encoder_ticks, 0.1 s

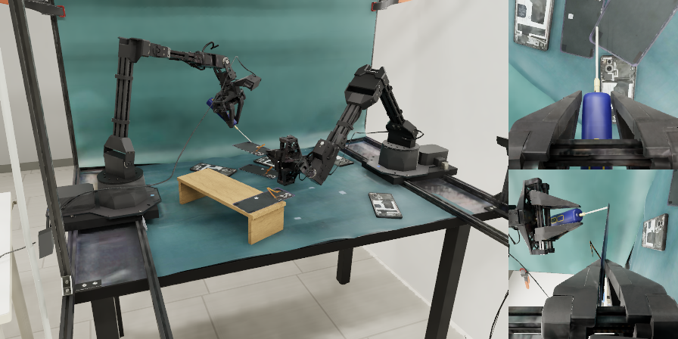R joints 20 43 8 93 -97 49, 46 -3 121, 97 25 7, 7 0 -100, 2. L joints 32 13 -1 -9 70 80, 215 72 182, -4 -20 -98, -70 71 -11, 27. Camera -1128 477 553, 88 -31 -36, -33 -94 1
2276,2537,2134,3109,947,2609,2,2410,2196,2037,1951,2845,2962,27

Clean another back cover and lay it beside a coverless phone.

2276,2537,2134,3109,947,2609,0,2385,2199,2032,1949,2848,2994,0
